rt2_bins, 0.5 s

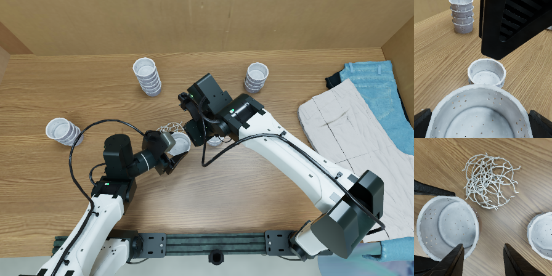R 312 59 192, 18 43 -88, 63 -74 -24, 31. L 286 110 154, 54 -75 -38, -81 -59 0, 75. Camera 75 32 801, 33 -2 -94, -2 -100 1

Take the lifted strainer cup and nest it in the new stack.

0 128 128 128 128 128 128 165 128 128 128 128 128 128 87
